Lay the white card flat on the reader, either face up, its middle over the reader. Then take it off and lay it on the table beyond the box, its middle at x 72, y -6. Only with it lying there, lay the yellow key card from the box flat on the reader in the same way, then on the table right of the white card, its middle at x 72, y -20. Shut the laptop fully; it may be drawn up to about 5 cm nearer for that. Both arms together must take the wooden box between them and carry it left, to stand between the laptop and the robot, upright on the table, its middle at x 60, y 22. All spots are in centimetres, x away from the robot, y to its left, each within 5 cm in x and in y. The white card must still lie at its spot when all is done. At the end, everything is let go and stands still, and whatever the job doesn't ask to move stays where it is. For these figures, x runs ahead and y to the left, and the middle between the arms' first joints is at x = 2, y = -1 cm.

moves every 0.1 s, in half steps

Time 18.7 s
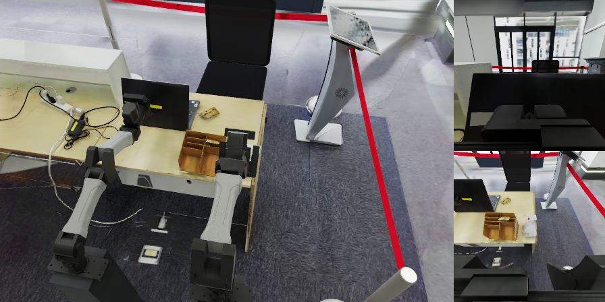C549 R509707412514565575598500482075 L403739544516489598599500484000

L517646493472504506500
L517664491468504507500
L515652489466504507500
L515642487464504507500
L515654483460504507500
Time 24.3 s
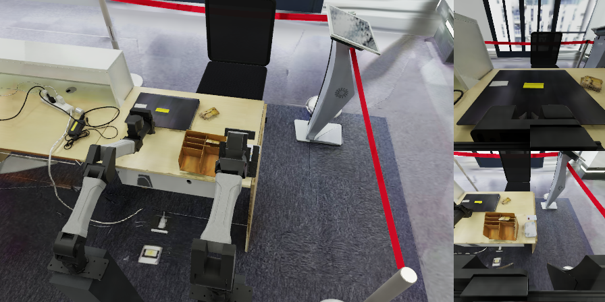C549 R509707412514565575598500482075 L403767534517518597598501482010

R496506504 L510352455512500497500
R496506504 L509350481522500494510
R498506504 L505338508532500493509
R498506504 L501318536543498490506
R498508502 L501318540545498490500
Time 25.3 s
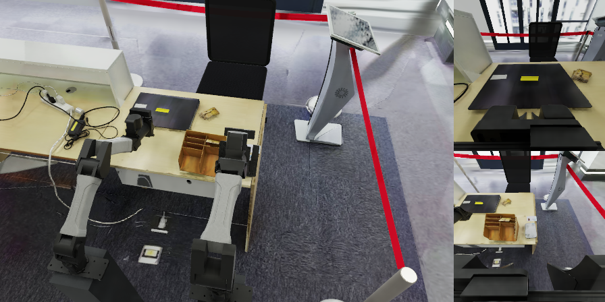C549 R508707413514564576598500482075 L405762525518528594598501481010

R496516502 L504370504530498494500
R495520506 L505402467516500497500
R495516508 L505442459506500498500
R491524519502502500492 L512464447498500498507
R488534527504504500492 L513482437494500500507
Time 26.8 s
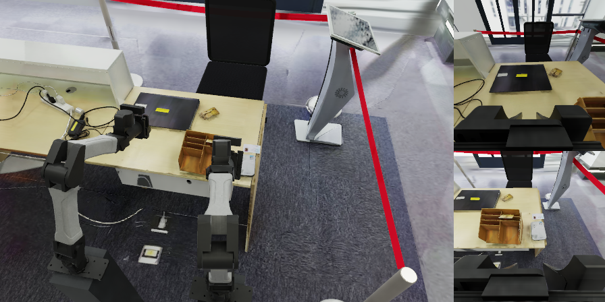C549 R499728425515563576598499482056 L409735490521539590597501477031

R489530533506504500495 L513510435482498503506
R487530537508506499495 L518518428480496504506
R483536543508506499500 L523530412476496506505
R488532531506504500500 L518530430480498506500
R490534531506504500495 L527538440484496503500
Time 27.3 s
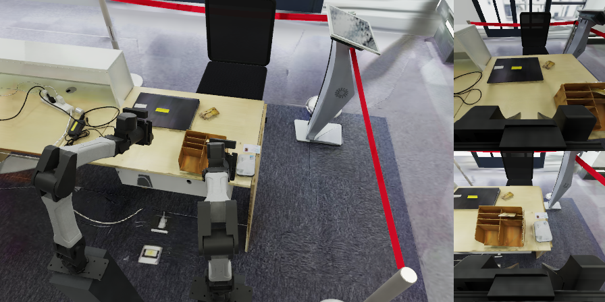C549 R496735430516563576598499481051 L414733477521547586597500476037

R491534537508506499495 L534546445486494503500
R486542545508504499500 L543556438484494505500
R489536535504504500500 L538548451486496503500
R493540535 L539548461490494503505
R497540540506504500500 L542550469494492502505
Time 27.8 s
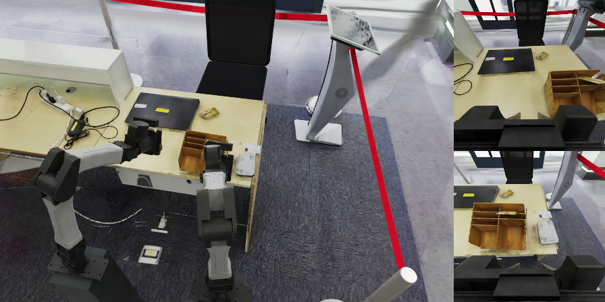C549 R493744436517562577598499480046 L424739466522554581597500474038

R494552549506504500500 L550558468494492502500
R495542539 L542558475494494502500
R496526530506502500500 L542568476492494503500
R498504528508502501500 L535574483492492503500
R500500528510502501500 L535574483492492505500
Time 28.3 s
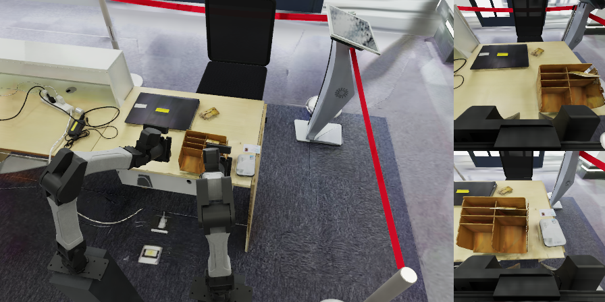C549 R492753441518561577598499479046 L434744460520556580597500476042

R500506524506502500500 L535566485494494502500
R500506520 L533556489496496502500
R501504516 L522546496498494502500
R501496514 L516540503498494502500
R501492514 L516536505
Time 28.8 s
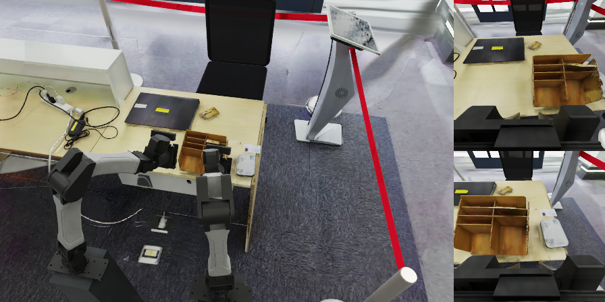C549 R492756442518561578598499478046 L439749456519559579597501476042

R501492512 L518534505
R501494512 L520532504
R501494512 L522532504
R501494510 L522530504
R501492510 L519528507
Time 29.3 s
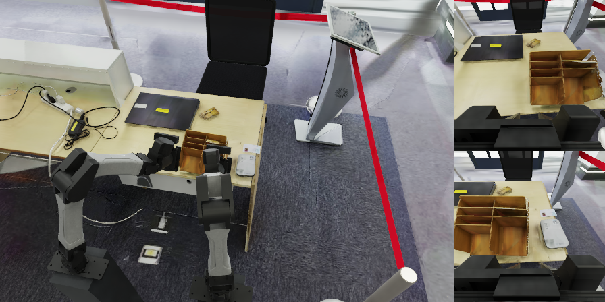C549 R492756443518560578598498478046 L441752454518560578597502476042

R501490508 L513524511
R500494506 L509522513
L509520513
L509520513
L509520513
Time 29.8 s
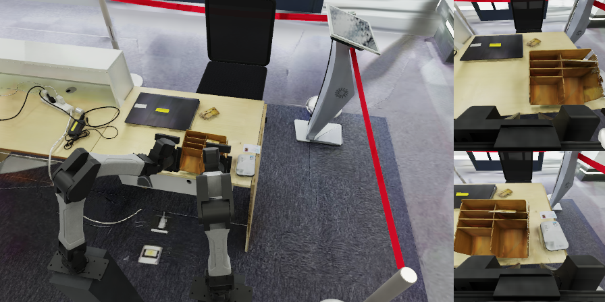C549 R492755444518559578598499478046 L442753455517560578597502477042

L509518511
L507508507
L507496507
L506490505
L504494504
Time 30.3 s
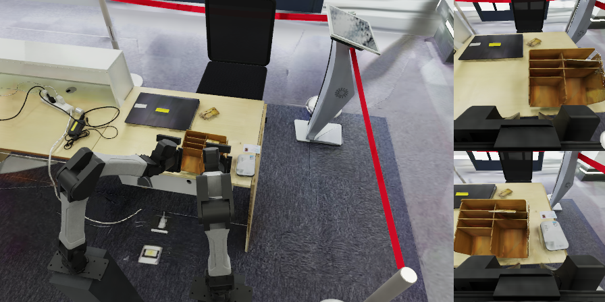C549 R492755444518559578598499478046 L443754456517559579597502478042

hold
L498502496
L498504496
L498504496
L498504496
L498504496
L498504496
L496504498
L498504498
L498504498
R500506504 L498508502
R499510510 L499512508
R500518524500500500495 L502522522
R499522540502500502495 L505530538
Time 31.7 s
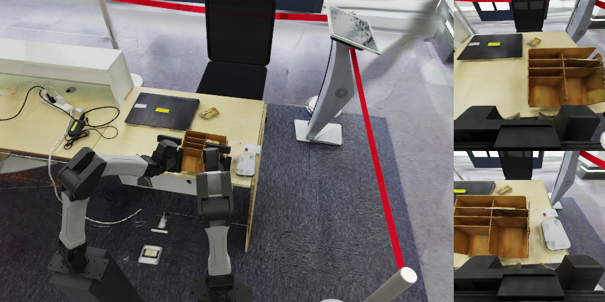C549 R492758446519561577598498478041 L444757457517559579597502478042

R502518550504500502494 L510528551500502498495
R505514556 L513518559502502498495
R507504556504498502495 L509504563504502496490
R511498555 L511498563
R509496541504498502494 L508496548502504498495
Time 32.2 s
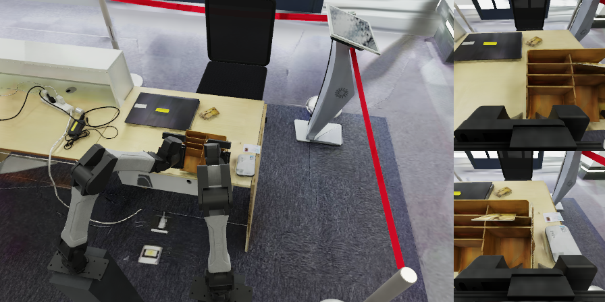C549 R492761455519560578597499477034 L446761465516560579598502478028

R506500528 L505500536
R503504510498496500490 L500504520498504500495
R500506504498496500495 L495508510498504502495
R502504500 L492512505496502502494
L492510505
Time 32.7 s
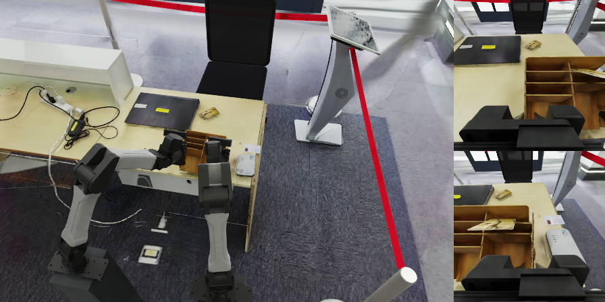C549 R493761459519559579597500477023 L448760469518558580597500478022

L492510505
R502504498 L492510505
L492508505
L494504504
R500502498498498500495 L498500502500502500495
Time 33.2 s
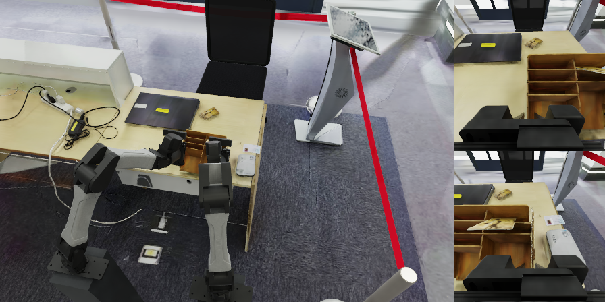C549 R493761459517559579598500478021 L446761469518559578597501477021

R500502498498500500495 L502498502500502500495
L502498500500500500495
hold
hold
hold
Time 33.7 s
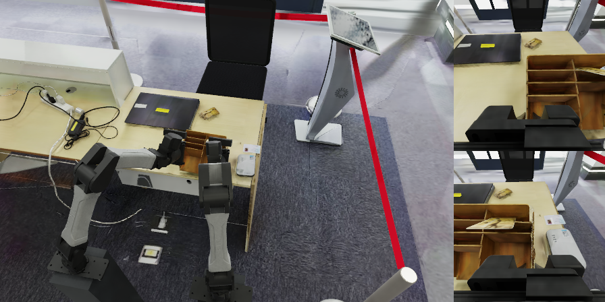C549 R493761458517560578598500479018 L447761470518559578597501477016

hold
R500500500500500500495 L500500498500500500495
R500500500500500500495 L500500500500500500495
R500500500
hold
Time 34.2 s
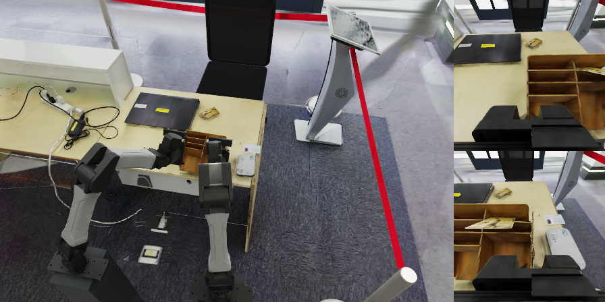C549 R493762458518560578598500478013 L446761470518559578597501477009

hold
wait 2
R498500500500500500495
R498500500502500500495
R498500500
R498498502
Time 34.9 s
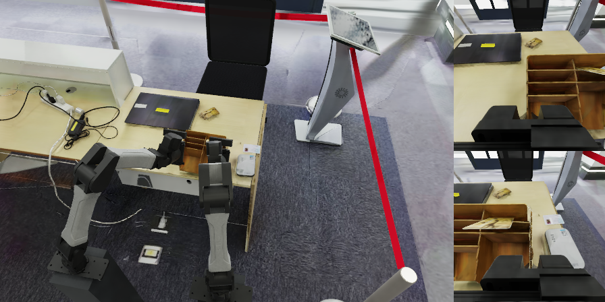C549 R494762458518560578597499478004 L446761470518560578597501477009

R500498502
R500498502
hold
R498498502502500500496 L502500500502500500495
R500498502 L502500500502500500495
L500500500500500500495
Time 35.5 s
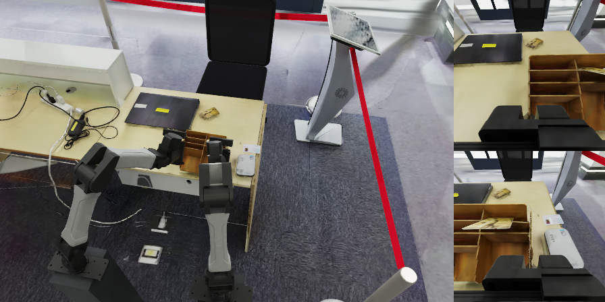C549 R494762458519560578597499477002 L446761470517559579597502478002

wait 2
R500500500500500500505
R500494500 L502494500500500500505
R500488500 L500488500
R500474500 L500474500
R500460500 L500460500
R500442500 L500444500
R500426500 L500428500
R498416500 L500418502
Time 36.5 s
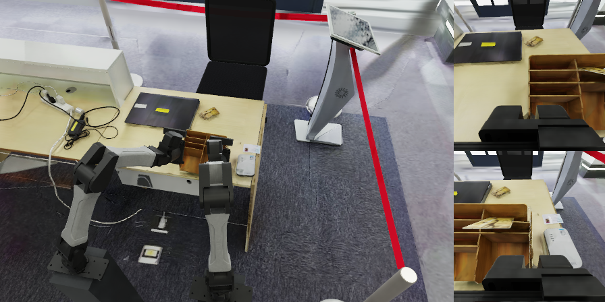C549 R494760457519562576597499477002 L446760469517562576597502477002

R498408504 L498410504506500498500
R499410508508500499500 L498412506510500495500
R499418508508498499500 L500420506510500495500
R498432506508498499500 L500434506508500497500
R498442506508498499500 L500442506508500497500
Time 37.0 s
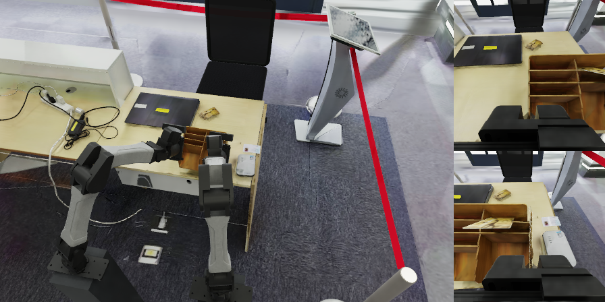C549 R494755457518563576597499477002 L446754469517563576597502477002

R499444508508500499500 L500446506508500497500
R499444508510500499500 L500446506510500497500
R499444508510500499500 L501444508510500495500
R499444510510500499500 L501444508510500495500
R499448510510500499500 L501448508510500497500
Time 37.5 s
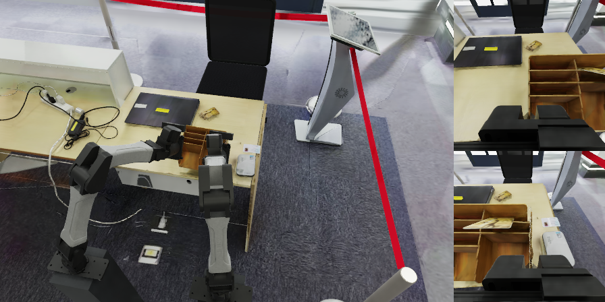C549 R494752457518562576597499478002 L446751469517562577597501477002

R499460510508500499500 L503460508508500497500
R500480506 L500480506
hold
R500510498 L500512496
R500510498 L500512496
R500510498 L500512496
R500510498 L500512496
R500510498 L500512496
R500510498 L500512496
R500510498 L500512496
R500510498 L500512496
R500510498 L500512496
R484510501 L486510501
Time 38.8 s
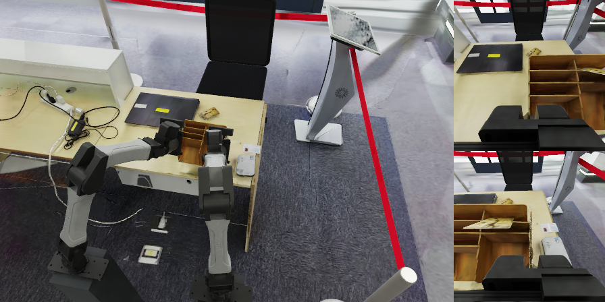C549 R494747459518559579597500478002 L446746470518559579597501477002

R470508504 L470510504
R445508513 L445508511
R420502525500498502500 L425500518500498500500
R420492531 L426486522
R420484533506500503500 L426476526508500501500
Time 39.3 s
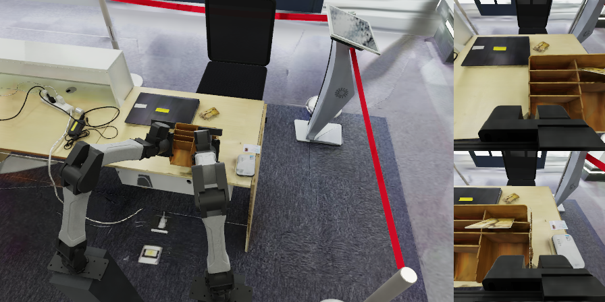C549 R483750460518562577598497480002 L434751471516563576598500480002

R422484530506500502500 L428474526510502501500
R428488526 L434478523508504501500
R422492526 L428480526508504501500
R420494525 L426482526508504501500
R426496524 L434482523508504501500
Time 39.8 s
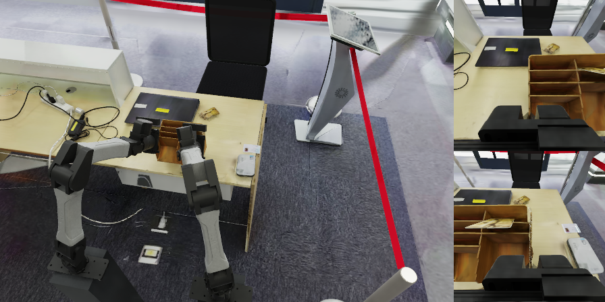C549 R468749465517560578598497481002 L419750475515562577598499481002

R422496524 L430480524508504501500
R422496524502502504500 L428480524508504501500
R430494522 L434480523508504501500
R423496520 L430480524508506501500
R421496520 L428480524508506503500
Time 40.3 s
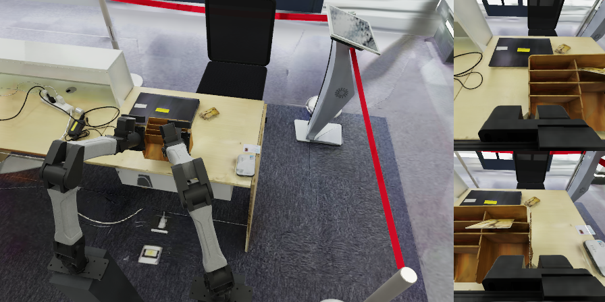C549 R453749470516560578598497482002 L404750479514562577598499483002

R427496520 L434480523508504501500
R423498518 L430480524508504503500
R421498518500502502500 L428480522508506503500
R429498518 L434480521506506502500
R423506516 L432484524506506503500
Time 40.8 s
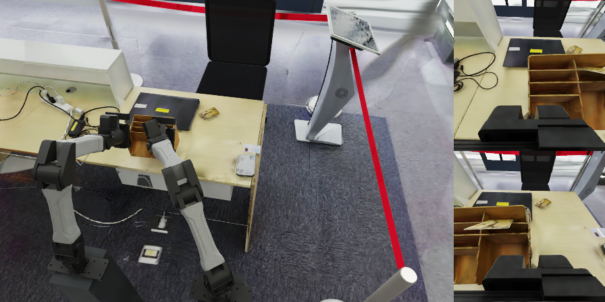C549 R437748475515560579599498483002 L388750482513562578599498485002

R423510514 L430490526506506503500
R443512511 L446490524506506503500
R458528505 L464508523506510502500
R478544502498506498500 L482526522506510500500
R492542503498506498500 L496526520504510500500
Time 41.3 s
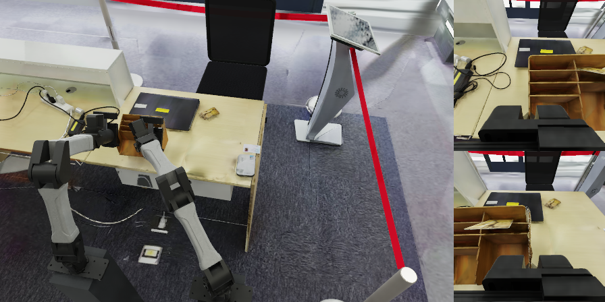C549 R425750477513559580599499484002 L376750484511561579599500486002

R498550500 L499534516504508500500
R500548498 L503534512504508500500
R500542500 L503528512506508500500
R500540500 L505528510506506500500
R500536502 L505524512506506500500
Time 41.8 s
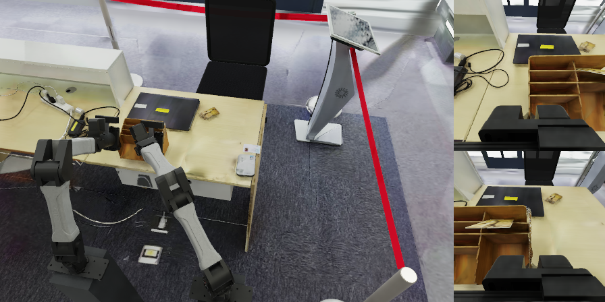C549 R425757477514560578599498484002 L376757484512561578599500485002

R498536504 L505522512506506500500
R500534504 L503520512506506500500
R500530504 L503516512506504500500
R500530504 L503518510506504500500
R500534502 L503522510504504500500
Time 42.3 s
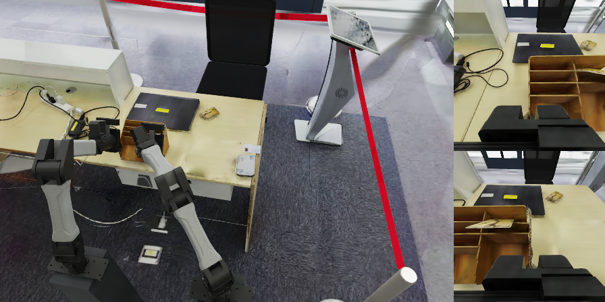C549 R425759477514560579599498483002 L376759485513560579599500484002

R500532502 L503520508
R502526502 L503516508
R502524500 L502514504
R502524498 L502514504
R502524498 L502514504
R502524498 L502514504
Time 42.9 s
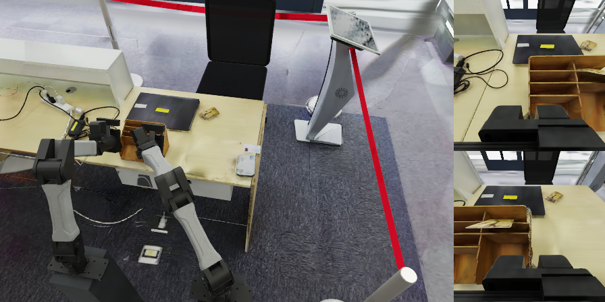C549 R425760478515559580598499483002 L376760486513559580599501484002

R502522496 L504514502
R502520494 L502512498
R502518494 L502510496
R501518492 L502510494
R499516492 L502508494
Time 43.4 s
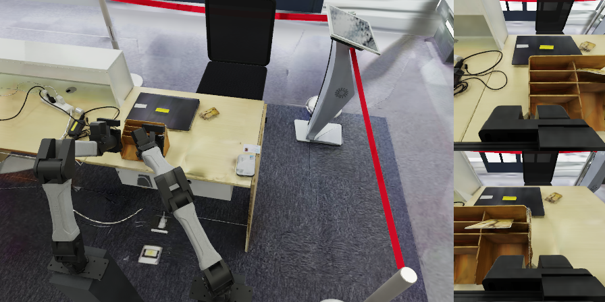C549 R425761478515558580598499482002 L376761487514558580598500483002

R501516492 L502508494
R501514492 L500508494
R499514492 L502508494
R502514494 L500506494
R502512494 L500504496
R502512494 L500504496
R502512494 L500504496
R500510494 L500506496
R502510496 L500504496
R502510496 L500504496
R502510496 L500504496
R502508496 L500504496
R502508496 L500504496
R502508496 L500504496
R502508496 L500504496
R502508496 L500504496
R502508496 L500504496
R502508496 L500504496
R502508496 L500504496
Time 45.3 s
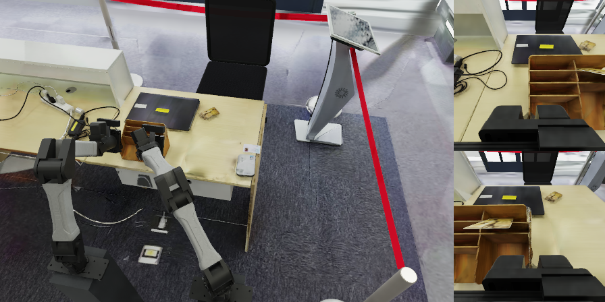C549 R425762478516558580598499481002 L376761486514558580598500483002

R502508496 L500504496
R502508498498500498514 L500504496498500500514
R502506498498500498507 L500504496498500500507
hold
R497466516510502505495 L497488512508500501494
R502458520512502505500 L501482518510500499500
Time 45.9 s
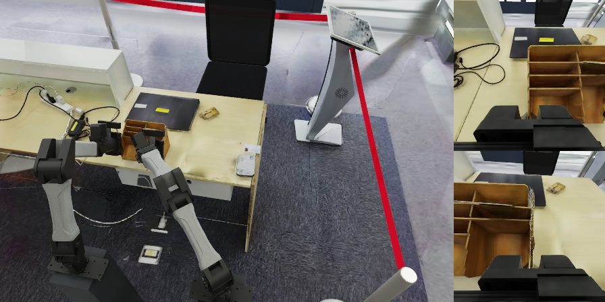C549 R425768474516563576598495483007 L376764483515563576598499482007

R500458520512502505500 L499480518510500499500
R500460520512502505500 L499480518510498501500
R499460518512502505500 L499482518510498501500
R497460518512502505513 L499484516508498501512
R497464514510502505513 L499488512506498502512
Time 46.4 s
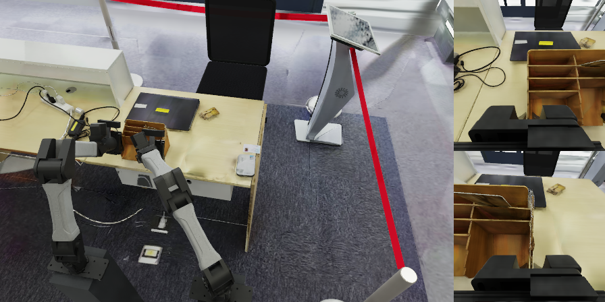C549 R425768475516562577598496483018 L376763485515560578598499482017

R497464512508502503506 L499492508504498500507
R499468508506500503500 L498494506
R498472506 L498496504
R498478506
R500490502
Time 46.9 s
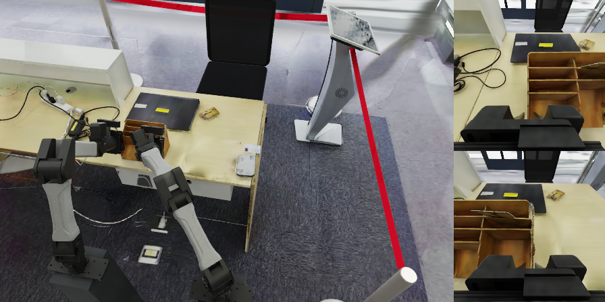C549 R424762477514559579599499483020 L376762486515559579598499482021

R502506500500500498510 L500498502500500500509
R502512498498500498510 L500498502500500500509
R502512498498502498505 L500498502500500500506
R502512498
R502510498
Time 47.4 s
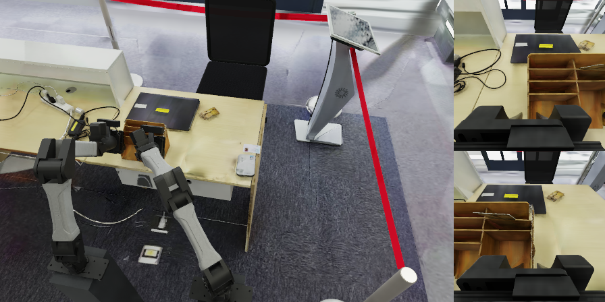C549 R424762477514559580599499483030 L376761486515559579598499482030

R502510498
R502510498
R499506486 L497496486
R498502476 L496492476
R496490450498500498506 L492478450498500500505
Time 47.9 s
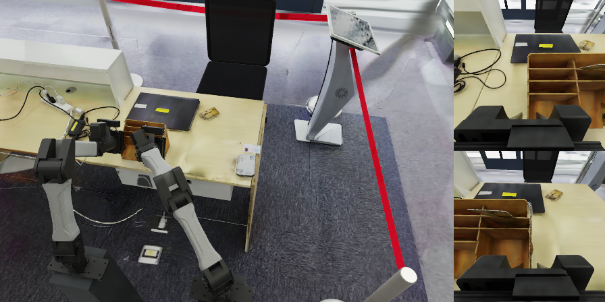C549 R425763476516559579598498482030 L376762486515559579598499482030

R489466433500500500506 L486464425498500500505
R478446452506498505500 L487456439
R473420458513498511505 L490440447506500502505
R482418453515498511505 L491440443504500502505
R498440456509500507500 L491460441
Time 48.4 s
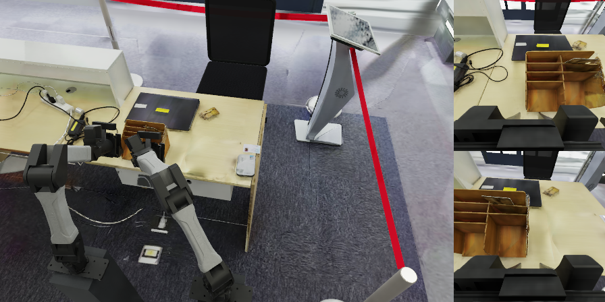C549 R425759464516562577598495483041 L376756476515559579598499482039

R526452474508498505500 L505456457496498502507
R548462492509494507500 L518454476492496503507
R574470494504492506500 L526450480488494503500
R554472504504492506500 L523454486492496501500
R555464514507490507509 L525444492494494500506
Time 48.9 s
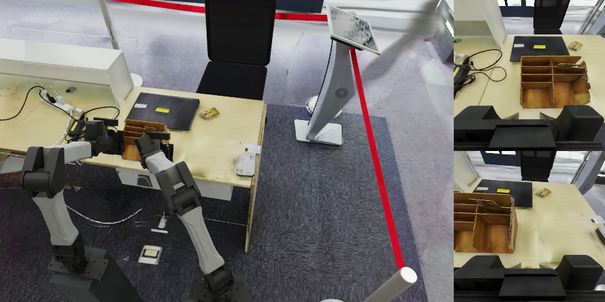C549 R436754459516561577598495483043 L380748473514562577598500483047

R553464512509486507509 L526444494492492501506
R564468501504482506505 L532440497490490501500
R542472501504484506500 L526452494492494501500
R549468508506484505500 L525462492490492501506
R555470508506484505500 L523474488484490503506
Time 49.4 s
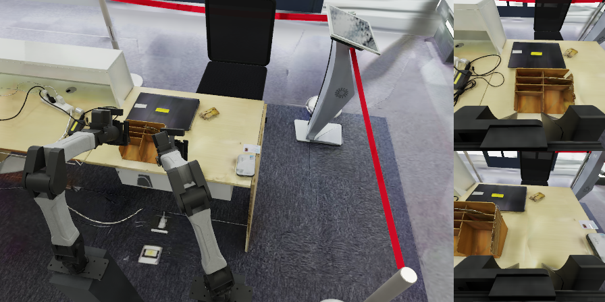C549 R449751460512561579599497487050 L387738475511563577599499486056

R566474503504482504500 L530470494482490503500
R550476502504484504500 L528480494486492503500
R553474508504484504508 L525492492482492501505
R553476508504482504508 L523504490478490504505
R563478507504480504505 L530502498476488504500
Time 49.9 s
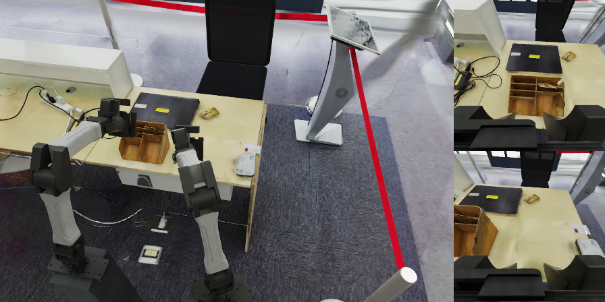C549 R464748462508561579600497492059 L395731479508567574599500490062

R546482502504482504500 L523502492482492503500
R553484508504482504500 L523504492482492501506
R553486512506480503500 L522508494480490504506
R563486515506478503500 L528508504478488504500
R543488511504480502500 L524508496482492503500
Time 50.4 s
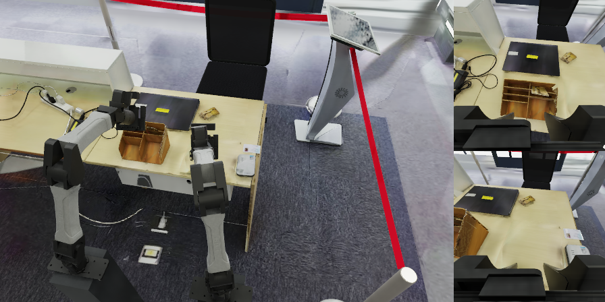C549 R478748464503561579600499497059 L403728483505571570600499494068

R549486516506482502506 L521510490480494504500
R550488520506480502506 L515512489480492504500
R557488530506478503500 L518510501480490504500
R540488527506480503500 L513512493484492503500
R549496534506480502500 L509514483484496503505
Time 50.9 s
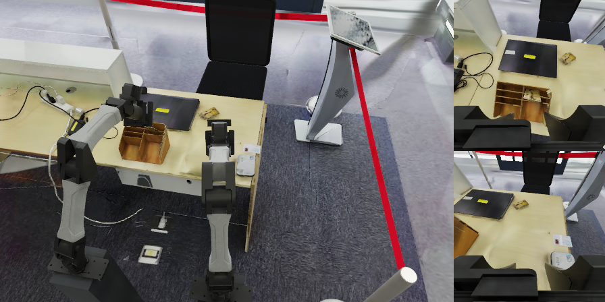C549 R493744468499559581600500502065 L408728486503575566600499497069

R547514532502478502500 L502514478484496503505
R555526536500478500500 L501510488486496503500
R536528523498480500500 L499508490490496503500
R546526520496482500505 L499512486490498503500
R548524522496480502505 L497512482492498503500
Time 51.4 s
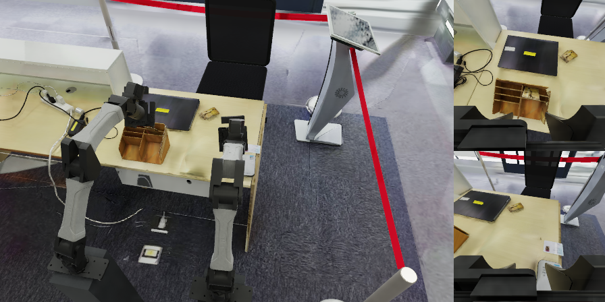C549 R505745475493557582600499509068 L409728486501578563600499499073

R559522531498478502500 L495510486494500502500
R544526519496480502500 L495508490
R547530516494482502500 L495508490
R545534516494480502500 L495508490
R556532528496478502500 L495508492
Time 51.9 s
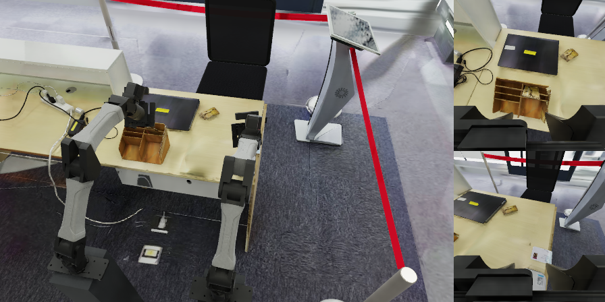C549 R518745482488555582599499515070 L409729485501578562600500499073

R533532515494480504500 L497506492
R537542513492482505500 L498502494
R531550510490484505500
R527554516492484503500 L500496500
R512552505490486505500 L500494502
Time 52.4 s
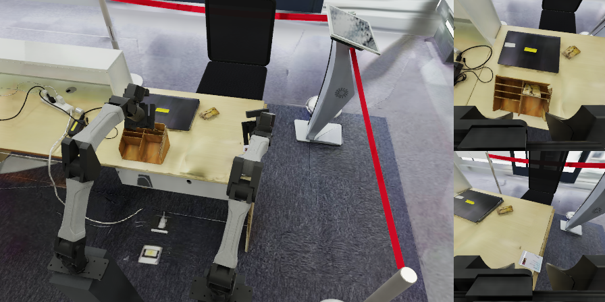C549 R528748488483555582598499521070 L409730484500580561600500499073

R504554500490488505500 L500494502
R500552500490490505500 L500494502
R498548504492492503500 L500494502
R500548504492494503500 L500494502
R500546500492494503500 L500494502
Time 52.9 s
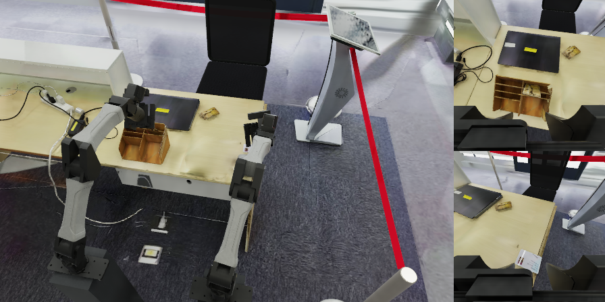C549 R530753490481557580597500523070 L409730484500580561600500499073

R500540498494494502500 L500494502
R500538498494496502500 L500494502
R500538500494496502500 L500494502
R502540502494496502500 L500494502
R502538500494496502500 L500494502
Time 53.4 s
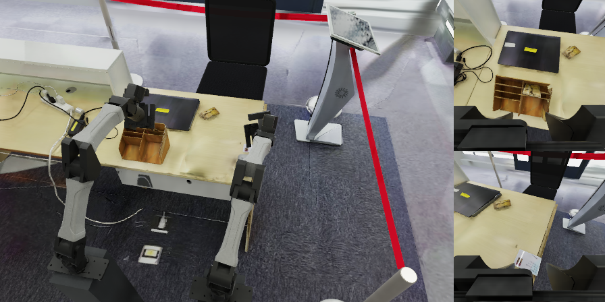C549 R531756491481558579597499524070 L409730484500580561600500499073

R500536496494496504500 L500494502
R499532492494496504500 L500494502
R500526494496496504500 L500494502
R498524494496496502500 L500496502
R498524494496496502500 L500494502
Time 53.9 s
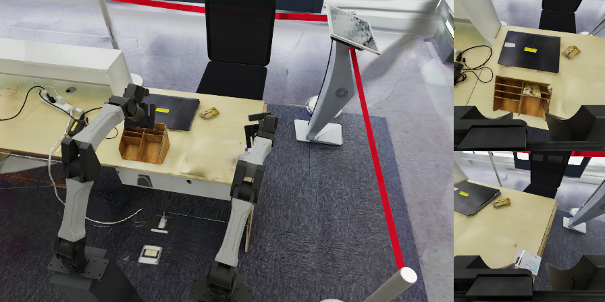C549 R531757491480559579597500524070 L409730484500580561600500499073

R496522496 L500496502
R498518496 L500496500
R498510498 L500496502
L500496502
R500492502 L500496500
